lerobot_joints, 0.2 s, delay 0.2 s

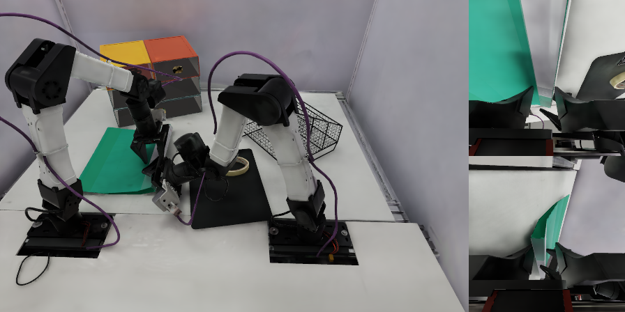R joints 64 114 40 45 -27 -105, 164 136 29, -6 90 -44, -5 43 90, 47. L joints -27 103 66 -50 7 -30, 249 147 31, 0 -12 -99, 6 -99 12, 47. Camera -437 -137 637, 76 3 -65, 4 -100 0
{"right_j1.pos": 63.8, "right_j2.pos": 114.3, "right_j3.pos": 40.1, "right_j4.pos": 44.9, "right_j5.pos": -26.5, "right_j6.pos": -105.2, "right_grip.pos": 52, "left_j1.pos": -26.6, "left_j2.pos": 103.0, "left_j3.pos": 65.8, "left_j4.pos": -49.8, "left_j5.pos": 6.5, "left_j6.pos": -29.6, "left_grip.pos": 52}

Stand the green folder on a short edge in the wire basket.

{"right_j1.pos": 64.4, "right_j2.pos": 114.9, "right_j3.pos": 42.1, "right_j4.pos": 43.0, "right_j5.pos": -24.9, "right_j6.pos": -104.2, "right_grip.pos": 51, "left_j1.pos": -25.7, "left_j2.pos": 105.1, "left_j3.pos": 64.8, "left_j4.pos": -47.2, "left_j5.pos": 7.1, "left_j6.pos": -28.4, "left_grip.pos": 48}
